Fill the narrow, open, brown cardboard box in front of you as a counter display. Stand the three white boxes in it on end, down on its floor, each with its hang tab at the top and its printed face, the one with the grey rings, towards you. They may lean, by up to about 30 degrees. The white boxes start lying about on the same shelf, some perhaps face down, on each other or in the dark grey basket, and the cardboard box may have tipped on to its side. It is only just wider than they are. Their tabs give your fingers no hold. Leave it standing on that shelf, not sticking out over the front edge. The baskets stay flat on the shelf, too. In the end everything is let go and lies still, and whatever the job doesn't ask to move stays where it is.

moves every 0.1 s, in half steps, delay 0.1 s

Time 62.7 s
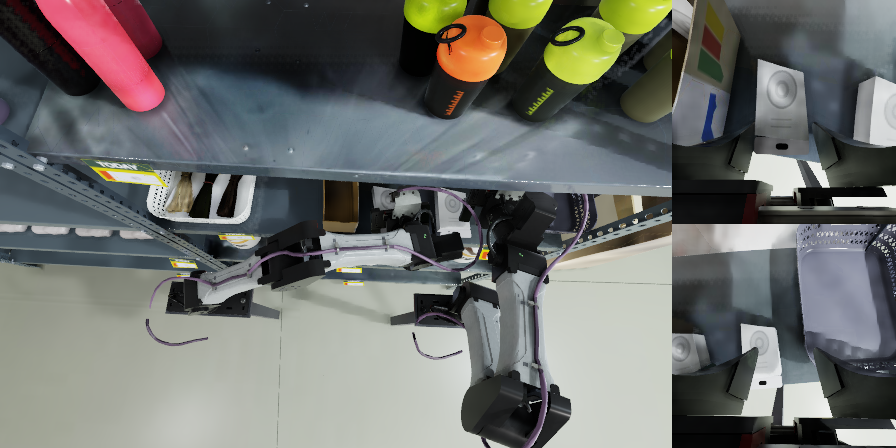C572 R589686326512554584599498487087 L535706322489556582599500513087

L484508496499496506500
L479508493496496507460
L476508494497496510460
L473486492495498513460
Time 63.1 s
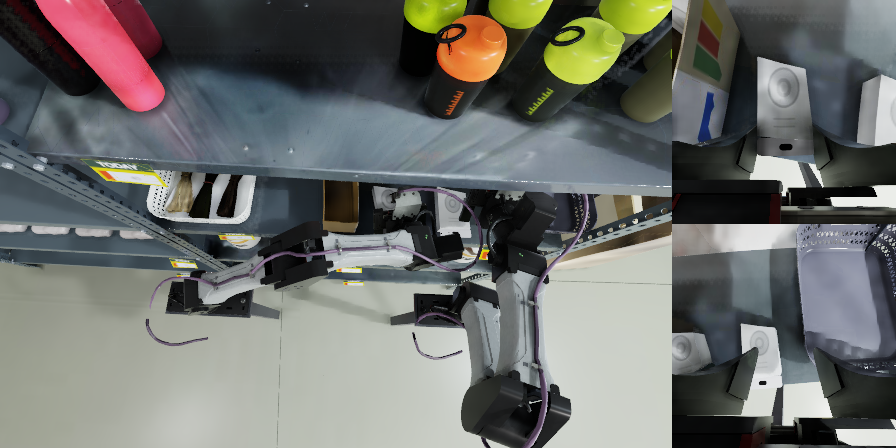C572 R589686326512554584599498487087 L535706322488556582599500514073

L468462492495500518460
L468438492493508526460
L467424493491516534490
L465426493490524544490
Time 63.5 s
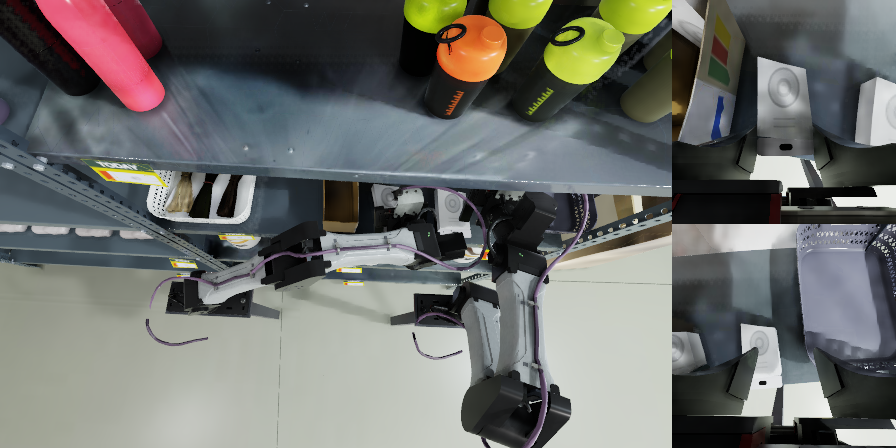C572 R589686326512554584599498487087 L535700322487556582599506511074

L463432493488530551490
L461440492485532553490
L459450491484532555490
L459450491482532554490
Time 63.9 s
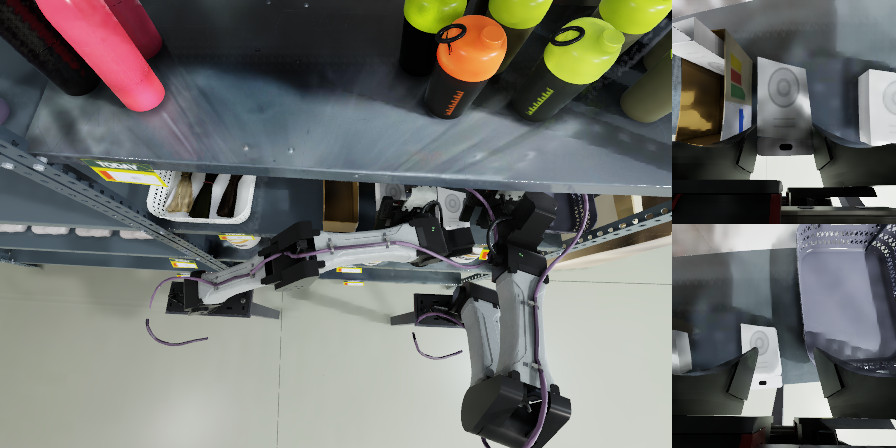C572 R589686326512554584599498487087 L533692322488556582596526496074

L459454491482532554490
L456460492481532556490
L456464492481532556490
L458464493482532554490
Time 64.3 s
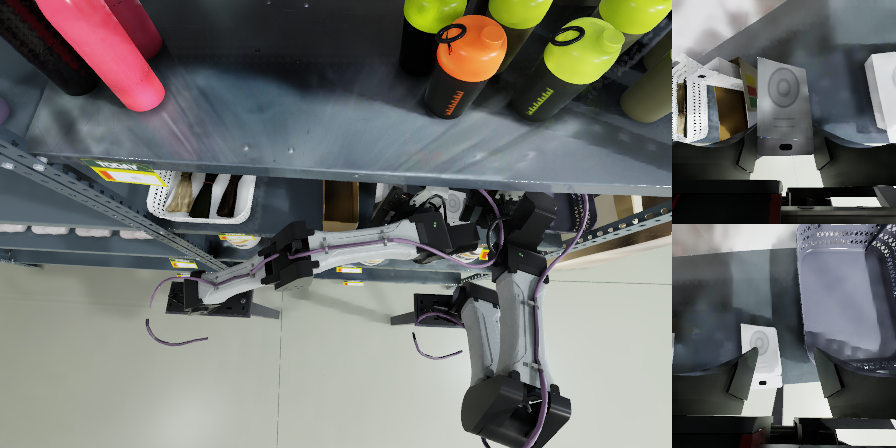C572 R589686326512554584599498487087 L531685322488556582587546481074

L457466490482534554490
L459464491480534553490
L459458491481534551490
L457450490480534549490
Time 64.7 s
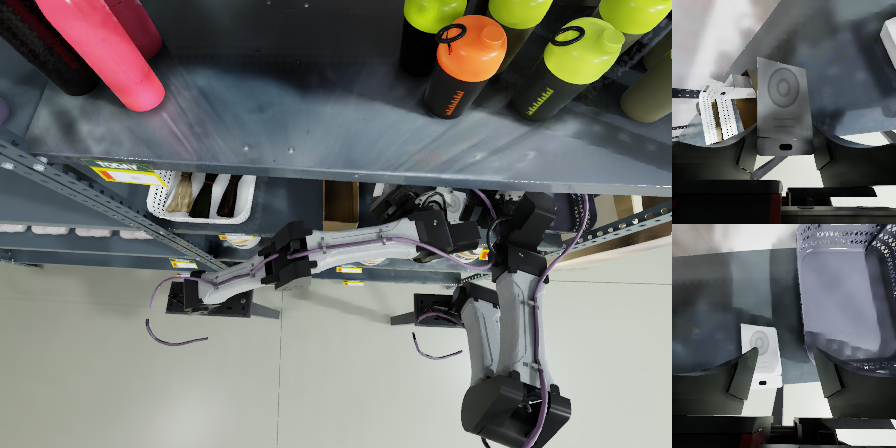C572 R589686326512554584599498487087 L527683322487557581569564466074

L457442490481534547490
L456434490481534547490
L454426489481534544490
L451420489482534542490
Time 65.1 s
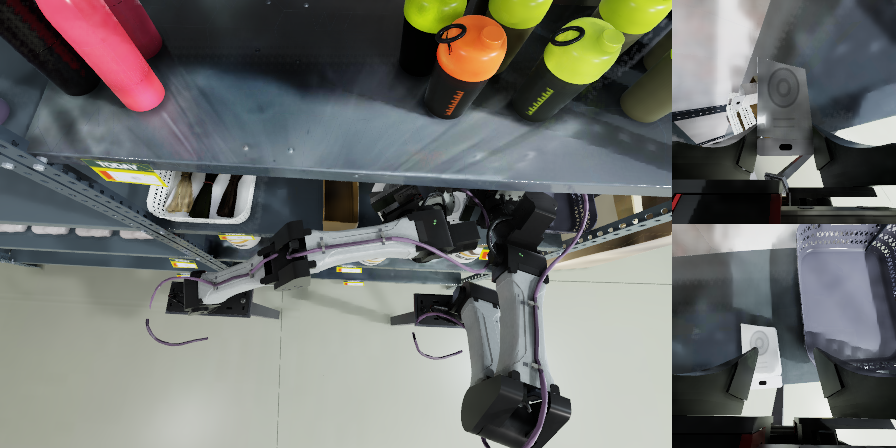C572 R589686326512554584599498487087 L525680322487558580546575453074

L450418487482534542490
L449422486483536543490
L447426485482536545490
L448432483484538546490
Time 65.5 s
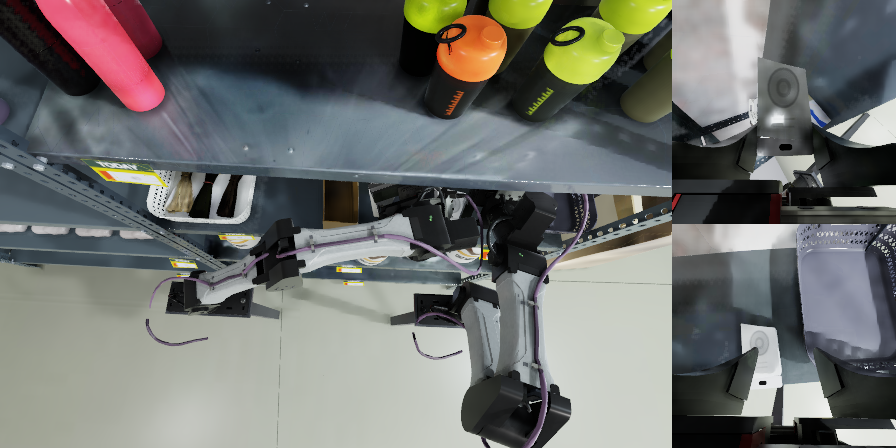C572 R589686326512554584599498487087 L521672323488559580522580444074

L451432480485538544490
L451432480485538544490
L456432481484538542490
L465436481486538538490
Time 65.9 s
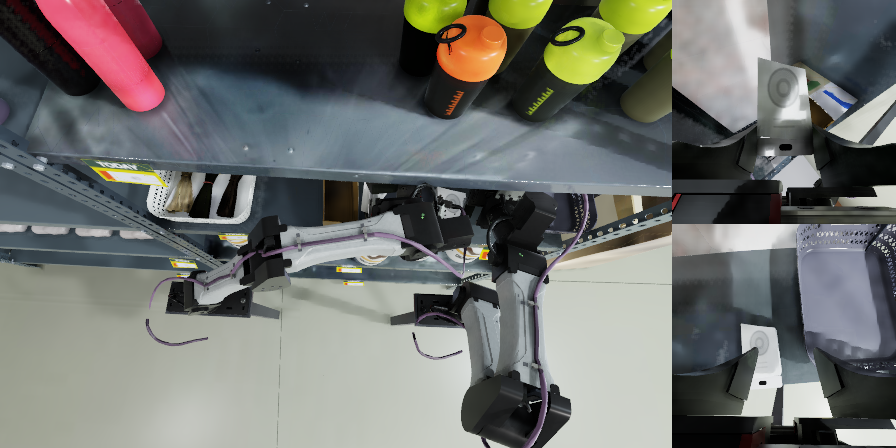C572 R589686326512554584599498487087 L516665323488559579495580440074

L470442479488540534490
L470450479488540534490
L470454479488540534490
L473458483489540533490
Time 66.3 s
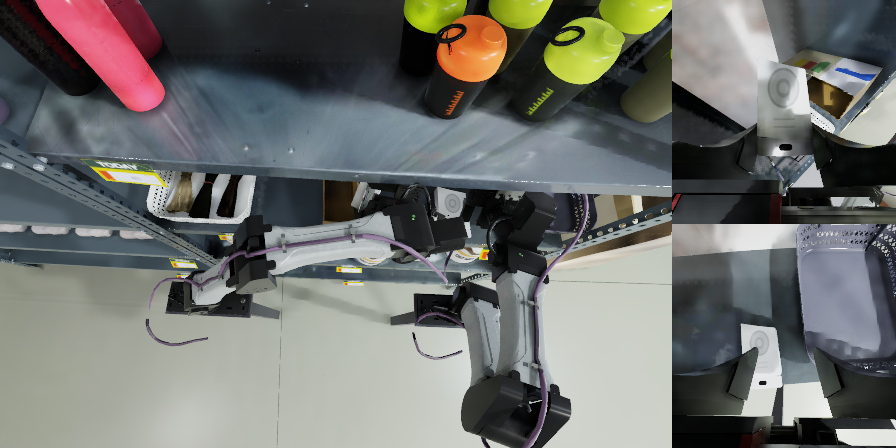C572 R589686326512554584599498487087 L512660323489560580468574440074

L472462485491540534490
L472462489493542533490
L473460495498542533490
L473460499498542533490
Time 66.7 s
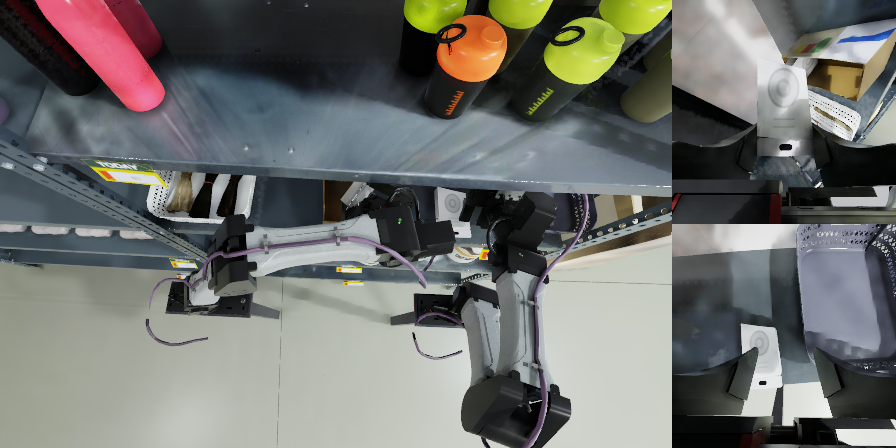C572 R589686326512554584599498487087 L508658323491560580444563447074

L476460503499542531490
L477464505501542532490
L477466508501544532490
L478466511502544530490
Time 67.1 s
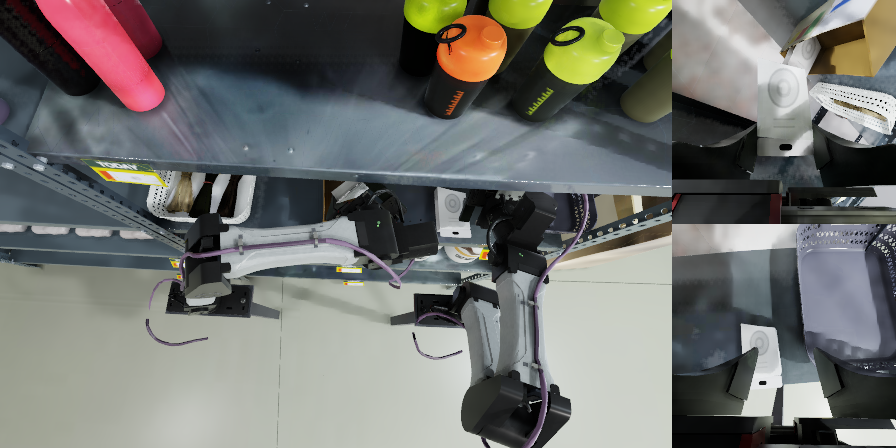C572 R589686326512554584599498487087 L505656323496559580423549460074

L478466515502544530490
L479474518500544530490
L484482516498544529490
L483492514497542526490
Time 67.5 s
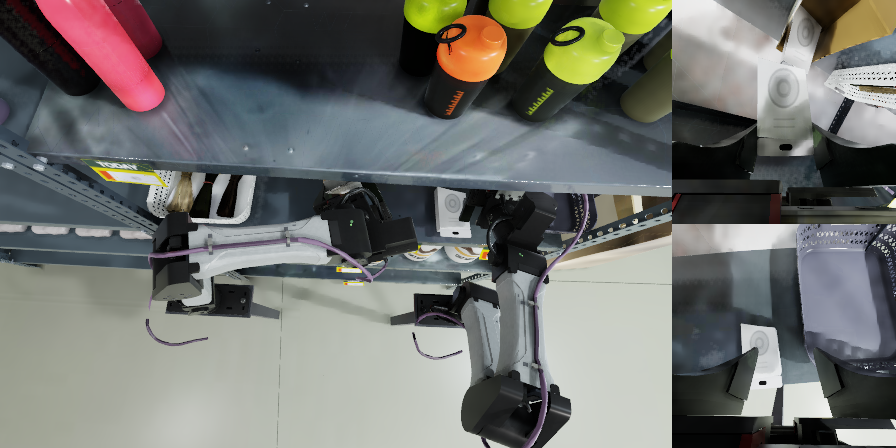C572 R589686326512554584599498487087 L502654326500558581408532477074

L484496512496538520490
L487496507495530513490
L493498505496522507490
L497502501495518504490
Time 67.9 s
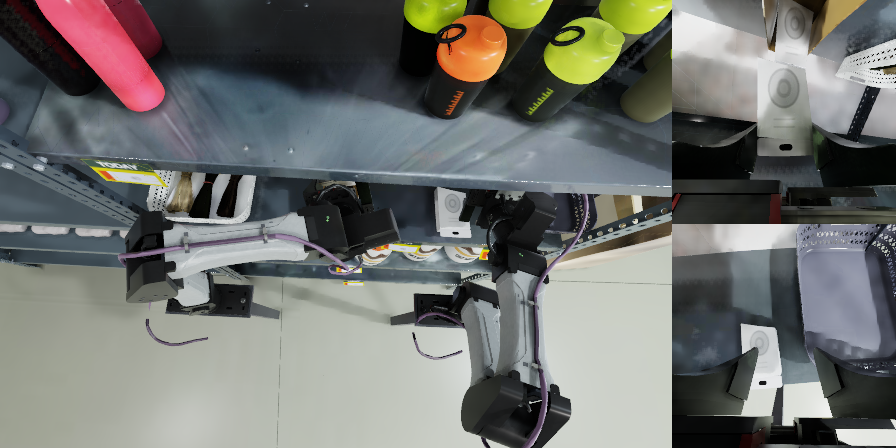C572 R589686326512554584599498487087 L499655329504558581402519491074

L495508502494516503490
L493506501494516503490
L490504501495514502490
L492500498494512499490
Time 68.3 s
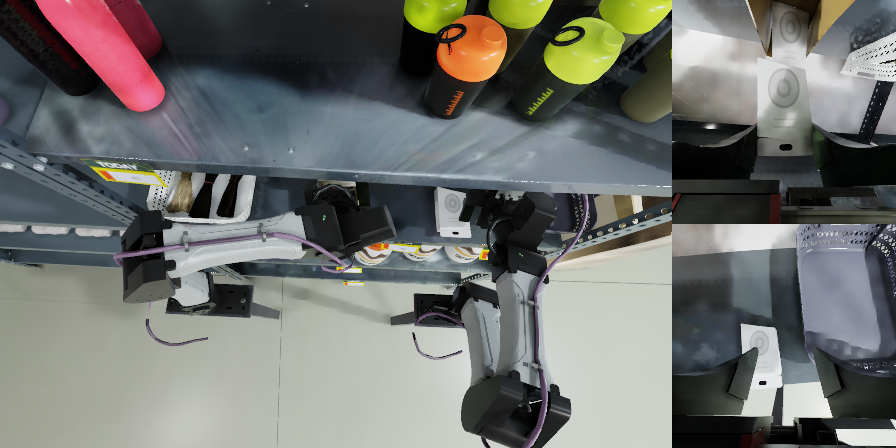C572 R589686326512554584599498487087 L499658330503559581401511496074

L493494496494510494490
L494492494495508493490
L493490492494506490490
L492490493494504490490
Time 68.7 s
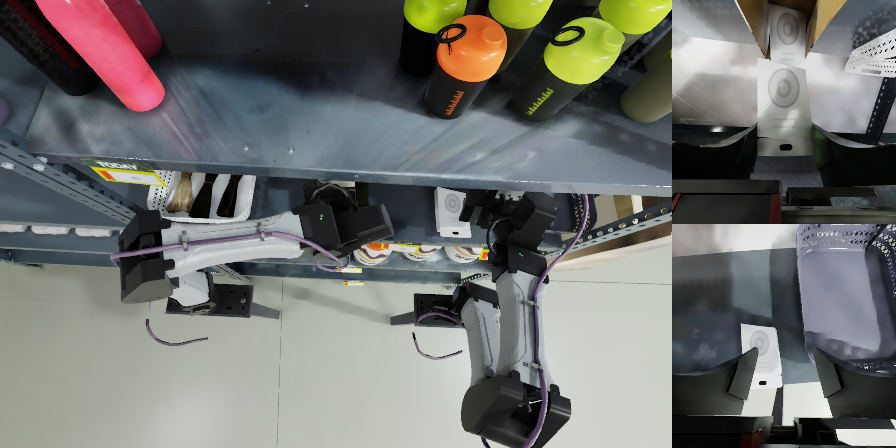C572 R589686326512554584599498487087 L499659331504559581400508499074

L492490493495504488490
L492490493495502488490
L490490493495502488490
L490490493495502488490
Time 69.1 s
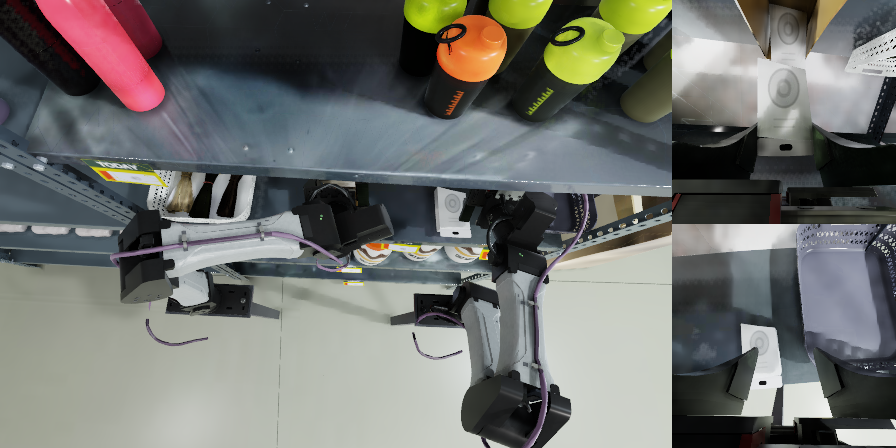C572 R589686326512554584599498487087 L499659331504559581400508499074

L490490493495502488490
L490490493495502488490
L490490493495502488490
L490490493495502488490
L492490493494502490490
L497496496495502493490
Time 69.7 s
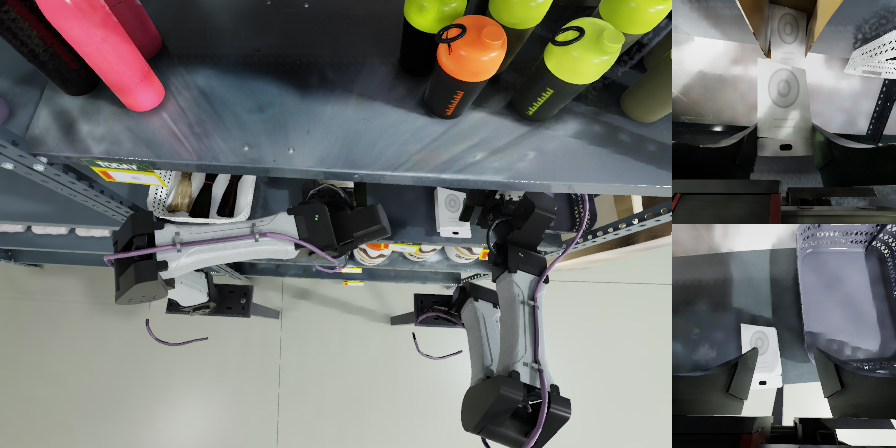C572 R589686326512554584599498487087 L498657330507560580401512500074

hold
L501506498
L501506498
L501504498
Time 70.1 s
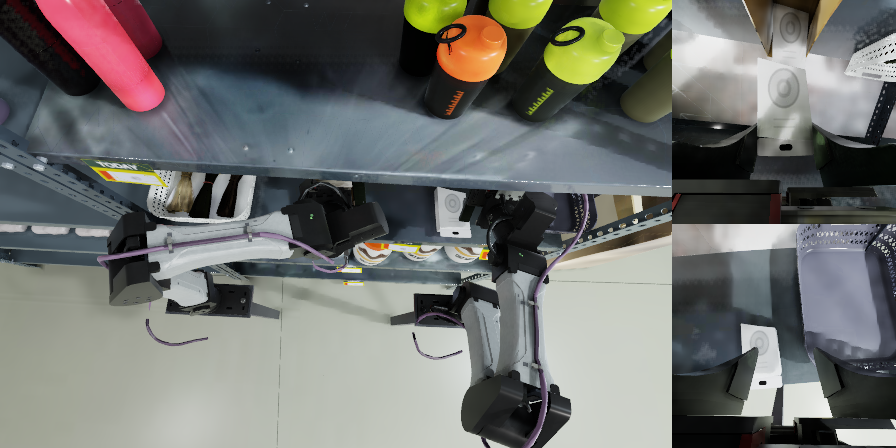C572 R589686326512554584599498487087 L498657330508561579401513500074

L500504500
L500504500
L500504500
L501504498
L501504498
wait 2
L496508503500500504490
L494512506500500509490
L491514509499502511490
L493512510499502511490
L499516506499502511490
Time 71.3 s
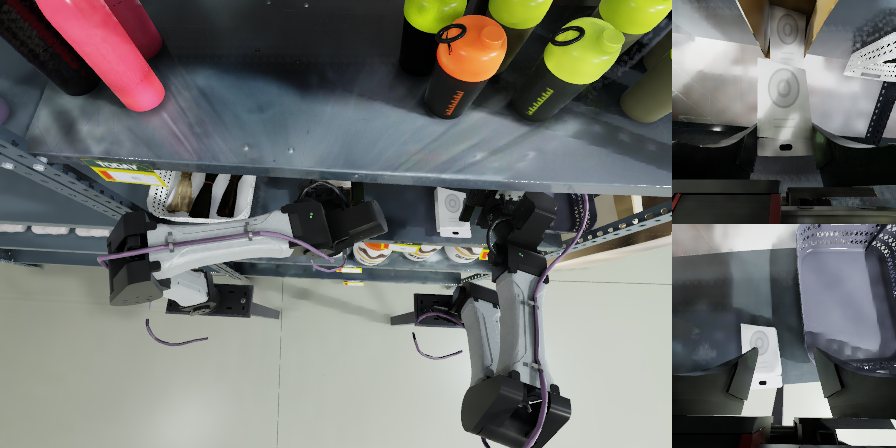C572 R589686326512554584599498487087 L497659331506561579401510500074

L505516503500502509490
L508522502499502511490
L511526501499502511490
L512528502499502511490
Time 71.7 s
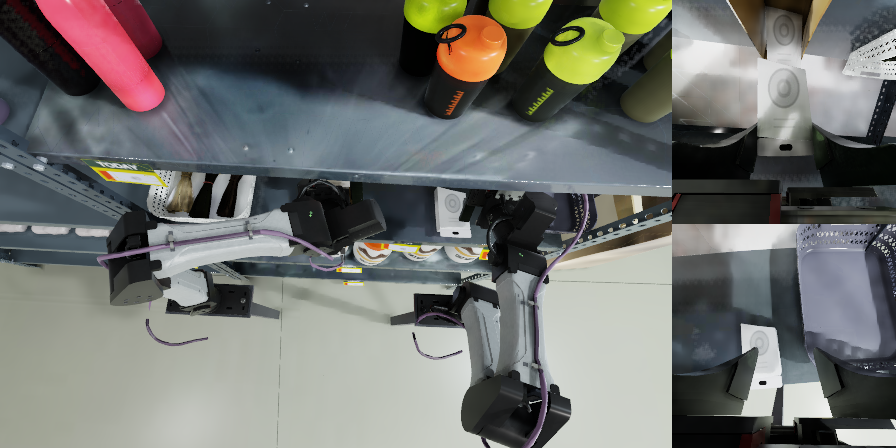C572 R589686326512554584599498487087 L497659331506561579400509500074

L514532503498502512490
L514534503498502512490
L515536501498502512490
L517534502498502512490
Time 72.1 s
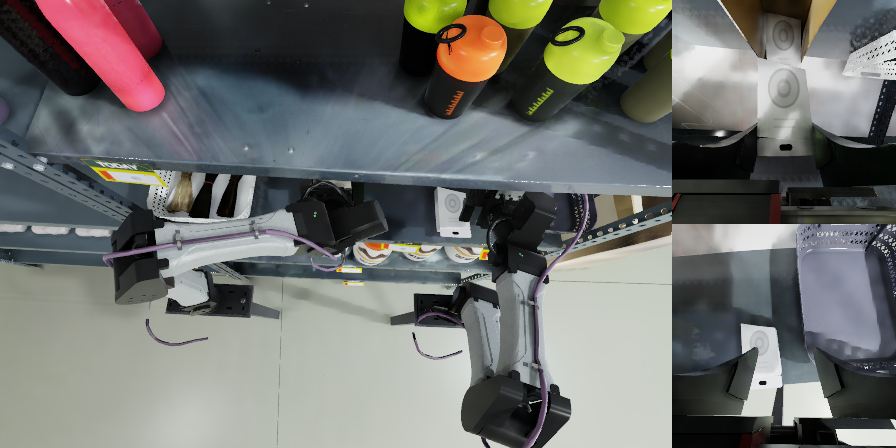C572 R589686326512554584599498487087 L498661332504562578400506500074

L515532501498502512490
L515532501498502512490
L517530502497502510490
L517530502497502510490
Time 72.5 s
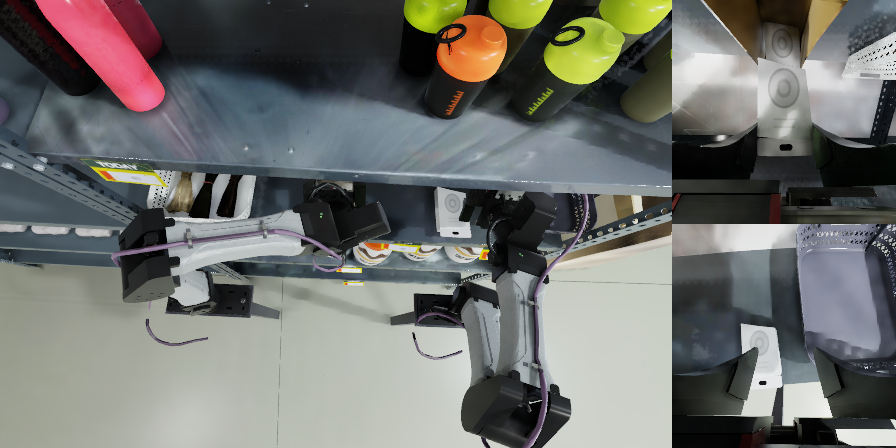C572 R589686326512554584599498487087 L498664332502563578400503500074

L520530502497502510490
L520526502499502511490
L520526502497502510490
L520524502496502507490
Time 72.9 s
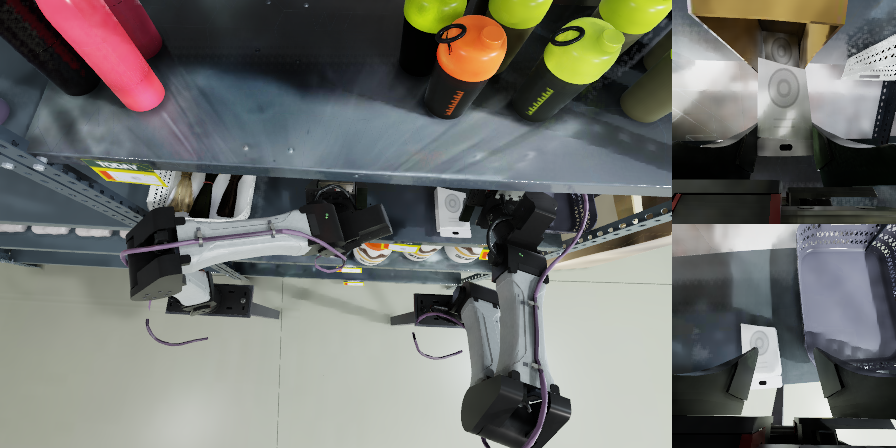C572 R589686326512554584599498487087 L499668332500564577400500500074

L520524502496502507490
L520524502497502505490
L521524503495500504490
L520520502
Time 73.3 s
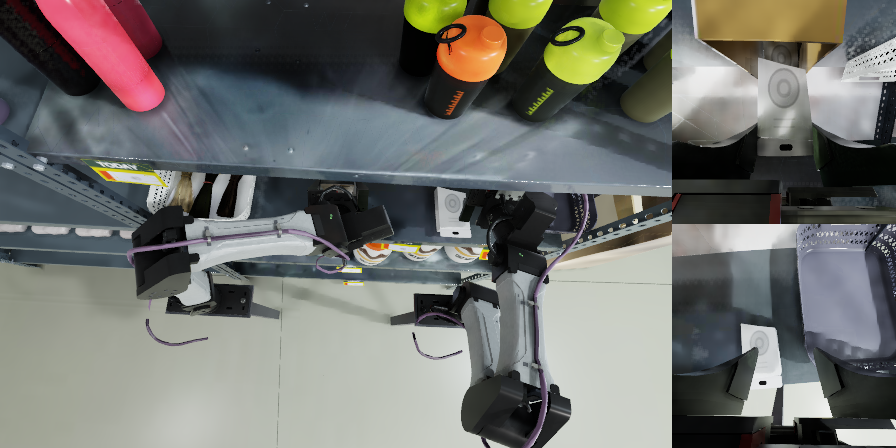C572 R589686326512554584599498487087 L500670332499565576400498501074

L519522503
L516522504496498500490
L518526505
L515530506494496499490
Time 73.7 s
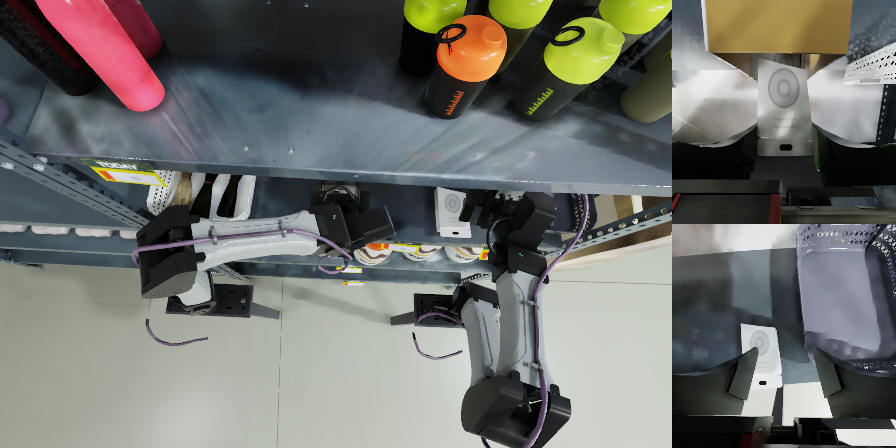C572 R589686326512554584599498487087 L501672332500566575400498501074

L515526506496494498490
L512526507494494499490
L511526506494496499490
L511526506495496497490
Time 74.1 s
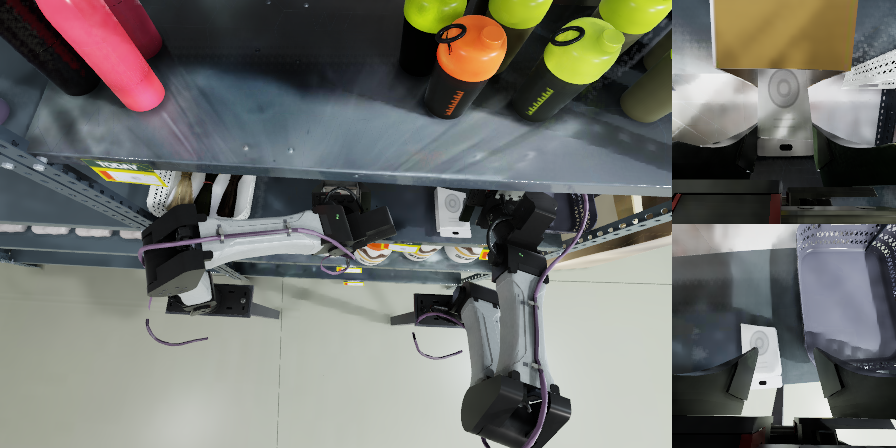C572 R589686326512554584599498487087 L501675332499568573400499500074

L511528506494498499490
L509532505494498499490
L509536505493498501490
L507542504493500501490
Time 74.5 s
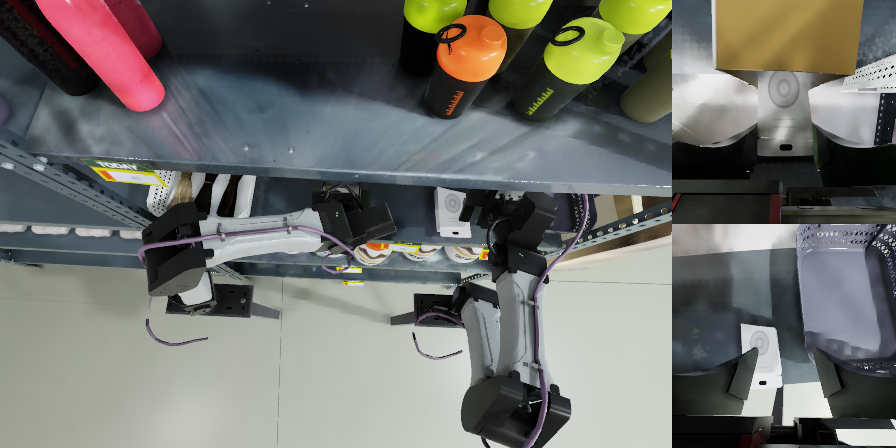C572 R589686326512554584599498487087 L501675333500569573400501499074

L508546502492500502490
L506548501492502502490
L506544501492502502490
L507546499492502502490
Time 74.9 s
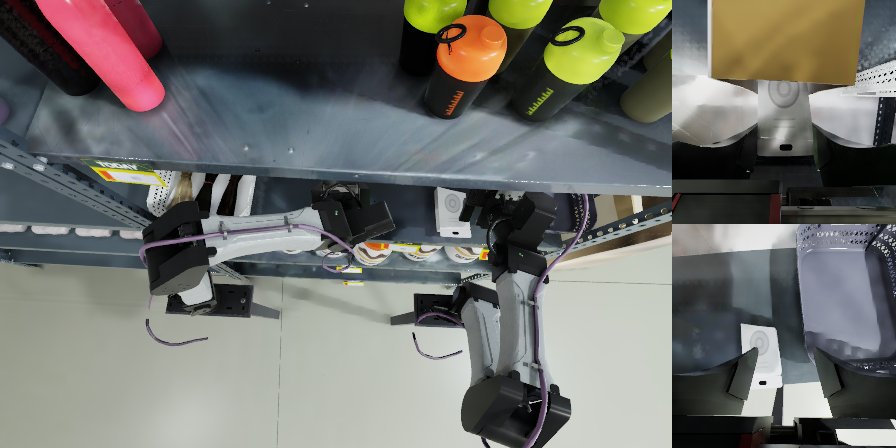C572 R589686326512554584599498487087 L501678334500570571400503498074

L507544499491502504490
L507546499493502505490
L505550498493502505490
L505548498493504505490
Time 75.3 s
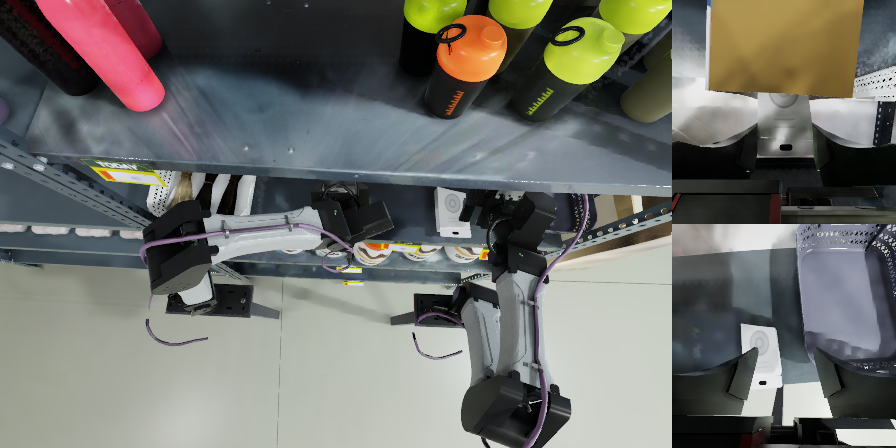C572 R589686326512554584599498487087 L501680334501571570400503498074

L505540498493504505490
L505532498494502506490
L505530498494502506490
L505528498497502505490
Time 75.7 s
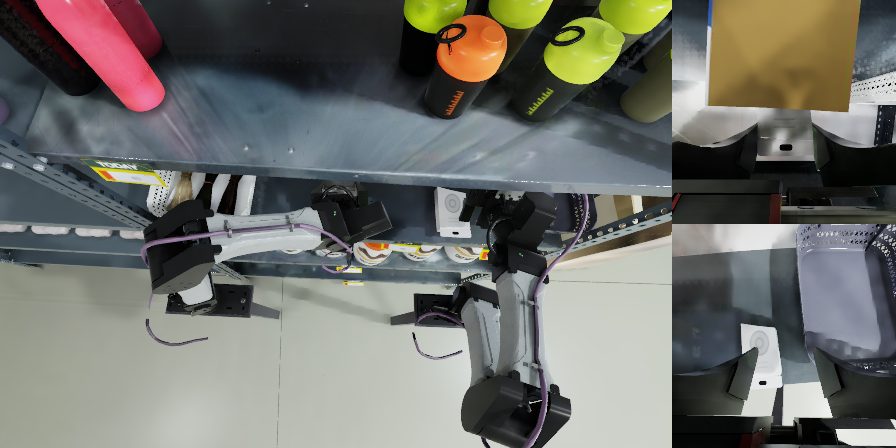C572 R589686326512554584599498487087 L501682334501572569400504498074

L505528498497502505490
L505528498496502507490
L505526498496502507490
L505526498496502507490
L505526498496502507490
L505526498496502507490
L505526498496502507490
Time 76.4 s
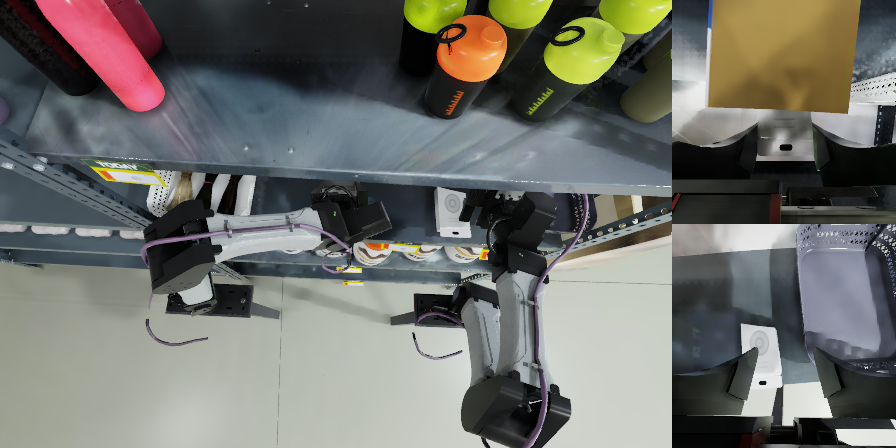C572 R589686326512554584599498487087 L501683334501572569400503498074

L505522498497502505490
L504510500
L503508499
L503508499
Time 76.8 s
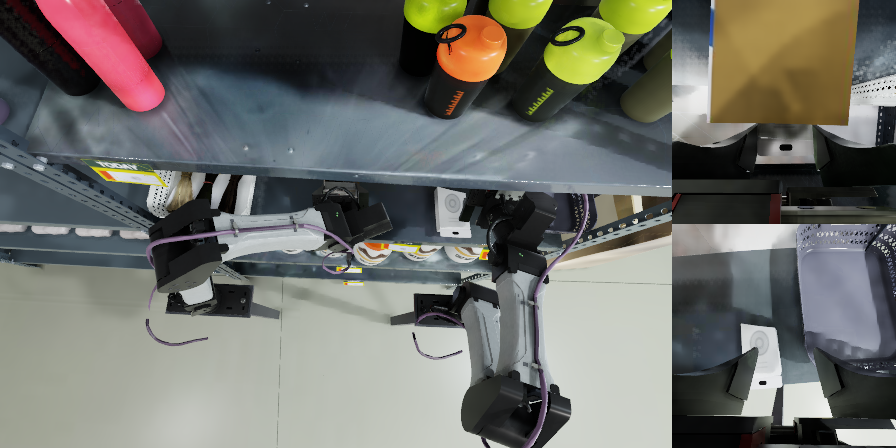C572 R589686326512554584599498487087 L501684334500573569400502498074

L503508499
L503508499
L503508499
L503508499
L503508499
L503508499
R485496503506498497500 L503504499499500502515
R468490505512496495500 L502500501500500500515
R453500502512492495500 L500500500500500500513
R454516498507492499500 L500490500
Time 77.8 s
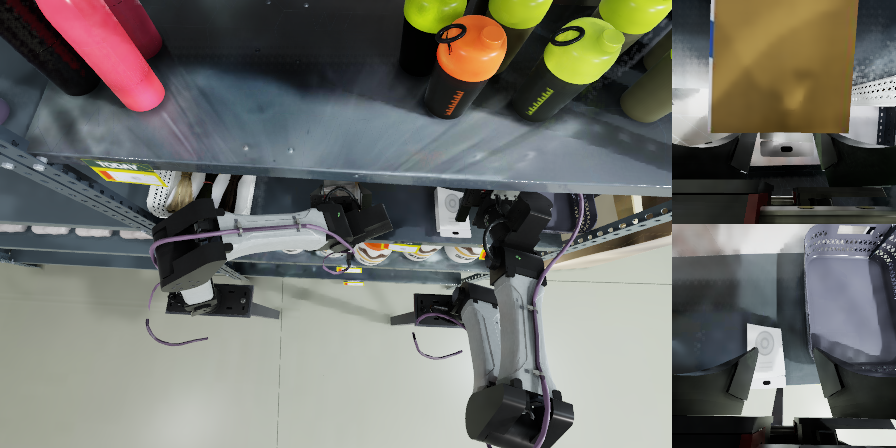C572 R583684326507550586600497494087 L501686334499573568400500499087

R464538494495496502500 L499486502
R471552495487498502500 L497488501
R485538499490502501500 L497474489501502494500
R497526501495506502500 L497460476503506490500
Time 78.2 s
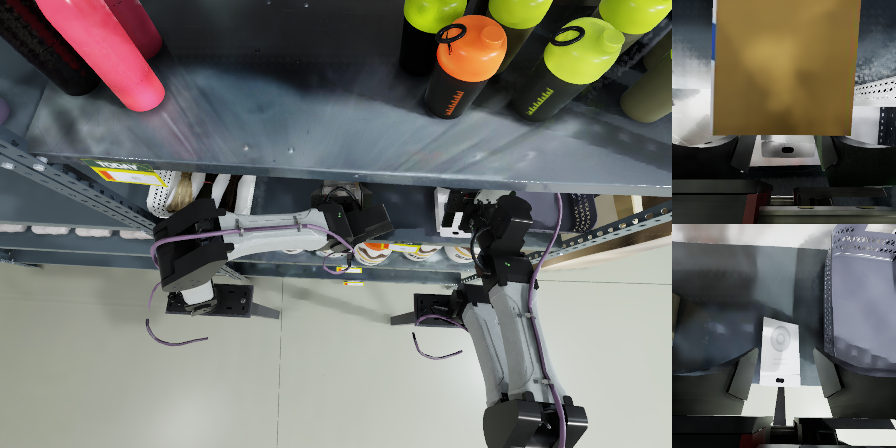C572 R576689325502553584600497500087 L502686334500573569400501499087

R505512503500508500500 L497442460503510486500
R505508503502506501500 L495422450506512481500
R503508504 L498406437505516473500
R503508504 L495404434505518473500
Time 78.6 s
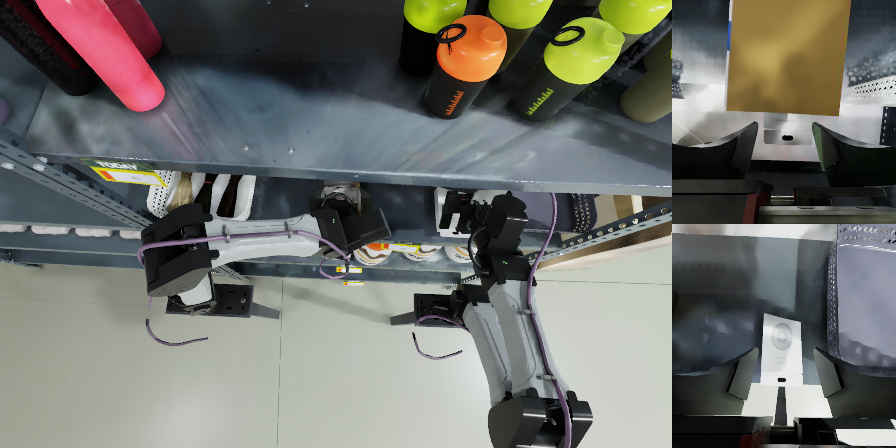C572 R577690325503554584600497499087 L502680328509571569400507505087

R503506504 L490420442503514477500
R503508504 L464438453494508478500
R503506504 L432454461485502481500
R503506504 L430468469484500484500
